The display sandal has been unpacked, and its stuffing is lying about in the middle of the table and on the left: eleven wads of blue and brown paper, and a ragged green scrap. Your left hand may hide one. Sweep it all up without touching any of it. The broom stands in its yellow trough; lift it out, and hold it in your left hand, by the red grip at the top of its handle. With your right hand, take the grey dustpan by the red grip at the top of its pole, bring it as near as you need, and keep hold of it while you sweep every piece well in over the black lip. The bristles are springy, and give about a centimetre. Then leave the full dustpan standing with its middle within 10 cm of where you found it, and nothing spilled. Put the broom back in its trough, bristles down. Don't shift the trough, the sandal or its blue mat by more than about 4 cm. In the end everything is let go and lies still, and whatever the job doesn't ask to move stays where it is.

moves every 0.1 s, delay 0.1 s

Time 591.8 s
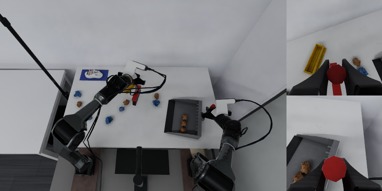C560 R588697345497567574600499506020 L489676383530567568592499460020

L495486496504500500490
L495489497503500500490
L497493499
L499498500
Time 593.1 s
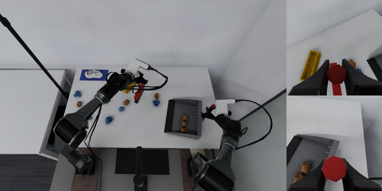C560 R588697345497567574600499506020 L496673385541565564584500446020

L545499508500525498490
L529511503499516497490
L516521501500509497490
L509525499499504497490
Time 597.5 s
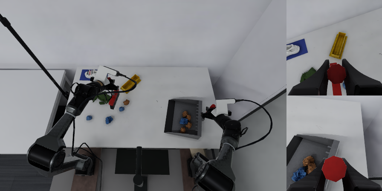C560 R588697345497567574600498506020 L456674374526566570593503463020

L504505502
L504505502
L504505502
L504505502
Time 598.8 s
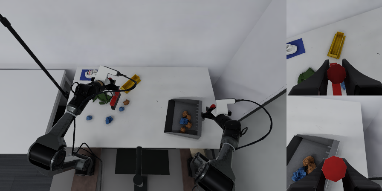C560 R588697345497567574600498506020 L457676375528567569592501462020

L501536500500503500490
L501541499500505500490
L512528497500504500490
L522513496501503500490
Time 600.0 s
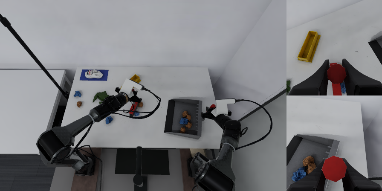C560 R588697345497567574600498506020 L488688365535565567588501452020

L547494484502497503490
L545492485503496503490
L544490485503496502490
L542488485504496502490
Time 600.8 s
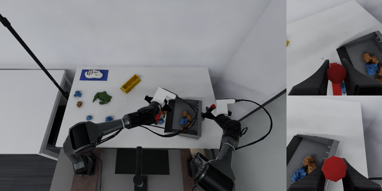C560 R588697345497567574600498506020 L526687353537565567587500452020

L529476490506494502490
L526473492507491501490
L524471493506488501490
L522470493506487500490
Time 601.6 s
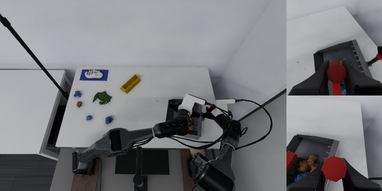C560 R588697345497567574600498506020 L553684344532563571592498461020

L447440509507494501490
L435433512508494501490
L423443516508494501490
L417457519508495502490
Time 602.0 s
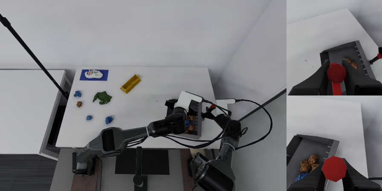C560 R588697345497567574600498506020 L541673344530564571592499462020

L412475519508496503490
L410486519508496503490
L409491518508496504490
L410492518507496504490
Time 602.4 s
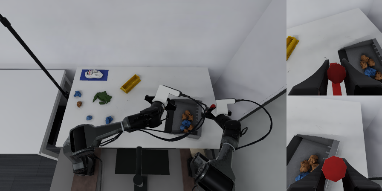C560 R588697345497567574600498506020 L519673348529564571592500462020

L411492518507496505490
L411494517507497506490
L412497515505498507490
L413500514504498507490
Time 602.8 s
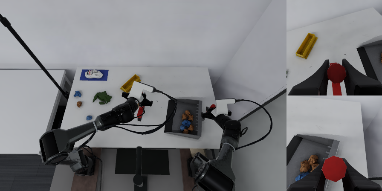C560 R588697345497567574600498506020 L492673354527563572593501464020

L414502513503498507490
L415504512502499507490
L415505511500499506490
L416506510499499505490
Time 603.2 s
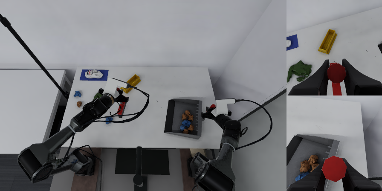C560 R588697345497567574600498506020 L464674359524564573594502467020

L419507508498499504490
L422508507497500502490
L425507506497501500490
L428507505497502499490
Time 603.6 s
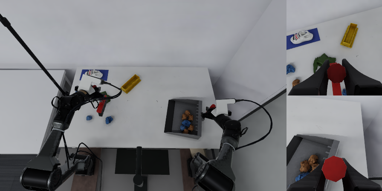C560 R588697345497567574600498506020 L431676364519566572596504471020

L431505506498504498490
L433502507498504496490
L436499508499505496490
L439497507500505495490
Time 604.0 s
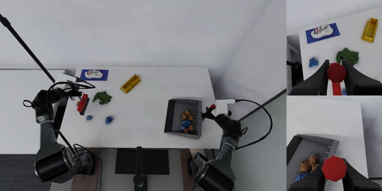C560 R588697345497567574600498506020 L407676367517568572596505473020

L450495506501505495490
L459493505501505494490
L476491504502506494490
L489489503502506493490
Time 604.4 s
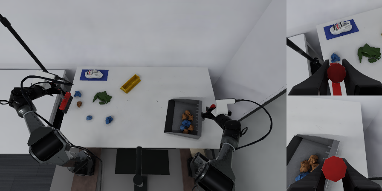C560 R588697345497567574600498506020 L383676369514568572596508474020

L504491501502506492490
L514492501502506492490
L520494501502507492490
L521494501502507491490
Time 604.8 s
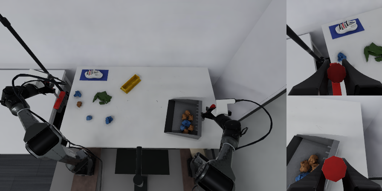C560 R588697345497567574600498506020 L377675370513568572596509474020

L521494501502506491490
L521493501502506491490
L518494500502505493490
L513496499501504495490
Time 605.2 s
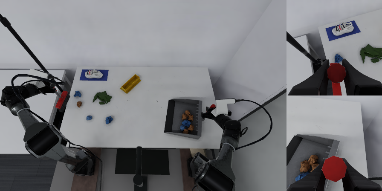C560 R588697345497567574600498506020 L379675370518567572596505471019

L508498499500502497490
L505499499
L502499500
hold
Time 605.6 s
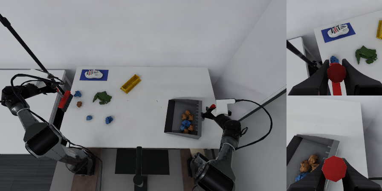C560 R588697345497567574600498506020 L382674370522566572595502469019

hold
R504488501503500507490 L500501500
R508476501506500514490 L500503500
R501471502507500515490 L500505500
R492466504508499513490 L500507500
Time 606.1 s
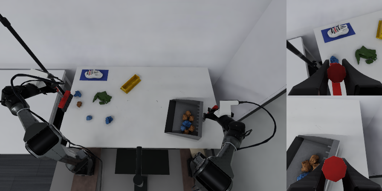C560 R590697343494567574600505504020 L382674370522566572595502469019

R470468506508500509490 L499510500500501500490
R453472507507501507490 L499511500
R440474508507503505490 L498513500
R440479507507504504490 L498515500499501500490
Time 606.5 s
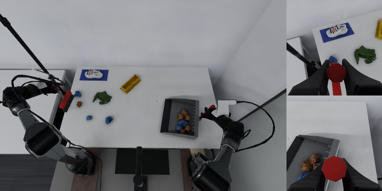C560 R581695343489566574599509507020 L382676370523565572595501468019

R460478508508506504490 L498512500
R465473511511505504490 L498513501
R468469514513504503490 L497516501
R474465516514504504490 L497514501
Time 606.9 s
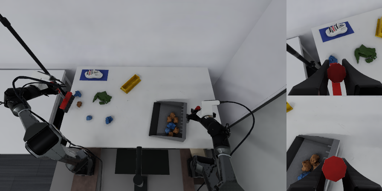C560 R565697342488569572599508509020 L383678370524565572594502467019

R472466514513503505490 L498515500
R476465515514502504490 L498512500
R463466514514500505490 L498514500499501499490
R452468514513499504490 L498515500
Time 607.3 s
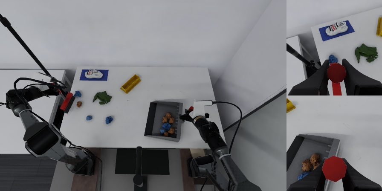C560 R558697342491569572600505507020 L382680370524565572594502467019

R455467514513499505490 L498514500
R446466514513499505490 L499515500
R436468509510500506490 L499514499
R425469505508502509490 L499515499499501499490
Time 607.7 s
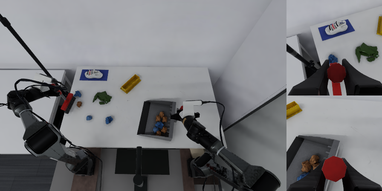C560 R545696343493567574600503507020 L382682370524565572594502466019

R429470503507503511490 L499515499
R436469503507504512490 L499515499
R452466505508504511490 L499514499
R464464506508504510490 L500513499498501499490
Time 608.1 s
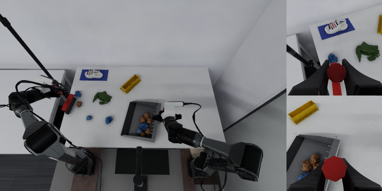C560 R521697340490569572599510505020 L382685370525565572594502466019

R478464508509503508490 L500511499
R488466510509502507490 L500511499
R494467510510502506490 L512510497499505499490
R495467511510502506490 L524509495499508499490
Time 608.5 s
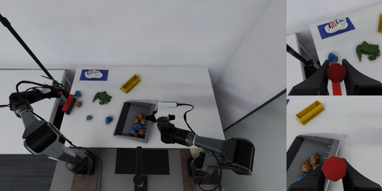C560 R516696340490569571599511504020 L382686370525565571594501466019

R496466511510502506490 L539509489498511499490
R496466511510501506490 L552506484499514499490
R491477511508500501490 L559507479498513498490
R488491510505499496490 L560509476497511497490
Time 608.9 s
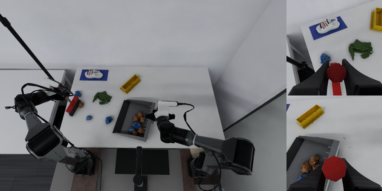C560 R516693341490567574599513502020 L391688367530566569591502458019

R487504508502499491490 L558509475497506497490
R487513506500499488490 L557510476497502497490
R488512506500499488490 L554512478496498497490
R489510505501499489490 L551513480496495497490
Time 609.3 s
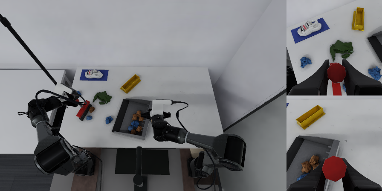C560 R511696343495568574600505502020 L410687359534565567588502453019

R494503504501499493490 L548513483495493499490
R500500503502499495490 L546514485495491501490
R503500502501499496490 L545513490497491503490
R504500501501499496490 L544511495499491504490
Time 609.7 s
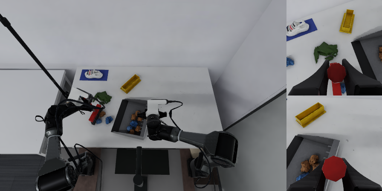C560 R508697344497568573600502502020 L429688353531566568591501458019

R504500501501499496490 L544508499501493504490
R504500501501499496490 L544504503503496505490
R504500501501499496490 L544501505505499505490
R504500501501499496490 L545498506507502505490
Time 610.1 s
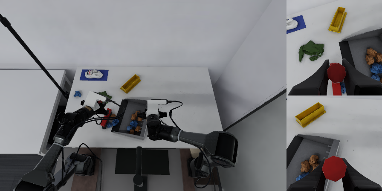C560 R508697344498568573600501502020 L446690349526569568593502462019

R503500501501500497490 L546495507509503505490
R503500501 L548492507509503506490
R502500501 L548491507510503505490
L547490506510503505490
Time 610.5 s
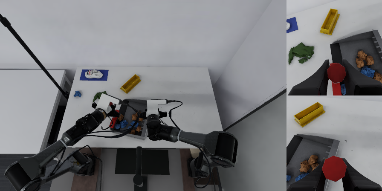C560 R509697344499568573600499503020 L459690346523568569593505464019

L542490506510504504490
L537490506510504504490
L515483510510504505490
L495475515510504507490
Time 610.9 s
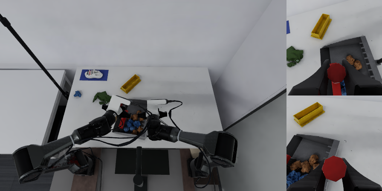C560 R509697344499568574600498503020 L472687344524566571594502466019

L473466520509503508490
L457459524508503508490
L444467532507501508490
L438480539505501509490
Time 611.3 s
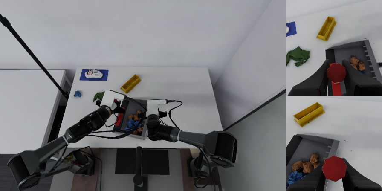C560 R509697344499568574600498503020 L462680347523568570595500469019

L432491545505500508490
L429494550506499506490
L428494554507499505490
L427495555507498504490
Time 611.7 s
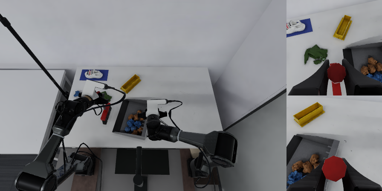C560 R509697344499568574600498503020 L441679358522571567596497472019

L432494549506497505490
L437495542505497506490
L450496532504498506490
L461496524504498505490
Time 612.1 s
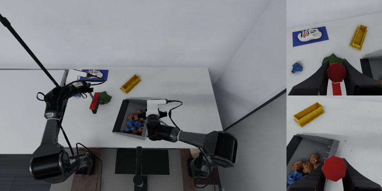C560 R509697344499568574600498503020 L422676372522567571597496475019

L475498515503498505490
L484500510502499505490
L489502507501499505490
L490502506501499505490
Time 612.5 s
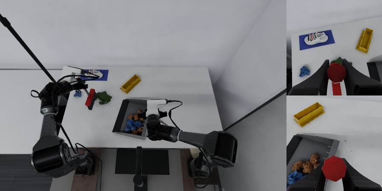C560 R509697344499568574600498503020 L417675375521566572597497475019

L491502506501498504490
L491502506501498504490
L491501506501498504490
L492500504501499504490
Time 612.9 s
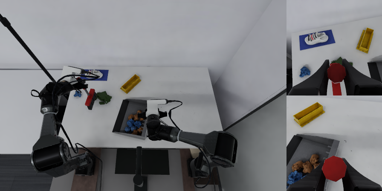C560 R509697344499568574600498503020 L416676376520566572597497475019

L495500502
L498500501
hold
hold
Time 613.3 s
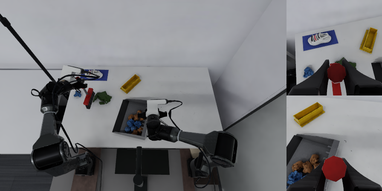C560 R509697344499568574600498503020 L415676377518566573597500475019

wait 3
R505490499502499506490 L492500504
R509480499504499512490 L484501508500499500490
R504480501504501513490 L470499516500498499490
R497483505503503512490 L462497521500498498490
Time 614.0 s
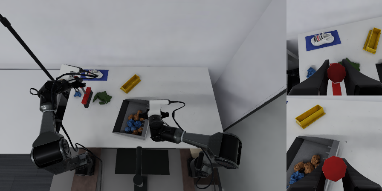C560 R511695344496566575600503503020 L411676379517566573597502477019

R481488510502507510490 L454494525501497498490
R467490514501510508490 L451492526502497499490
R465489514501510506490 L451488525502498499490
R471488511501509506490 L452486525503498499490
